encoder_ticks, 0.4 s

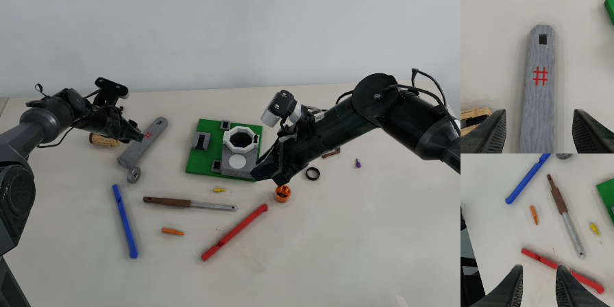R joints 22 93 -74 42 65 -49, 283 -43 246, 2 67 -74, 83 -42 -36, 28. L joints 8 119 -83 -26 35 49, 498 262 109, 46 -22 -86, -49 -87 -5, 54. Camera -2 27 714, 56 -3 -83, -5 -100 0
2303,3111,1207,2529,2787,1489,28,2134,3407,1101,1755,2447,2609,54

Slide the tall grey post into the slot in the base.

2304,3108,1205,2535,2785,1490,29,2140,3497,1040,1727,2470,2650,53
